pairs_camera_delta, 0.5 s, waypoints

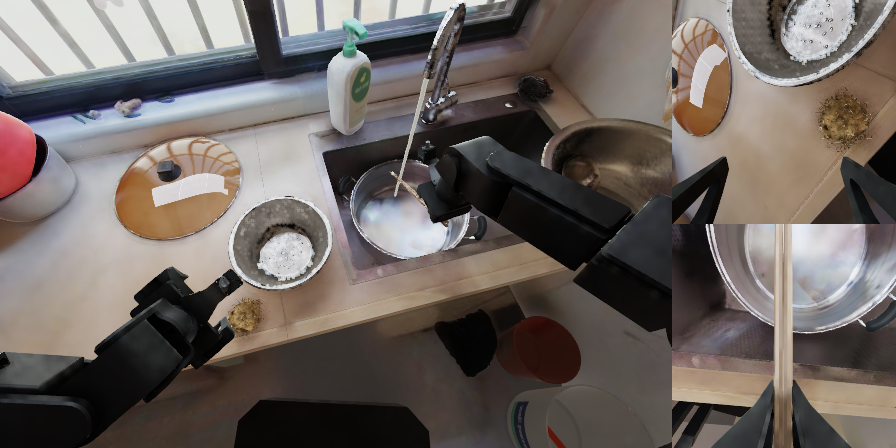R 199 -14 589, 1 46 89, 94 -31 15, 11. L -214 124 477, -7 -10 99, 63 77 12, 87. Camera 811, -2 -47 -88

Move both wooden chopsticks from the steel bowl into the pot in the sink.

R: position x=+12 y=+32 z=+159 rotation rx=+0.6 ry=+3.4 rz=+5.9 grip=-11 | L: position x=+24 y=+19 z=+33 rotation rx=-17.4 ry=+3.5 rz=-21.9 grip=+1
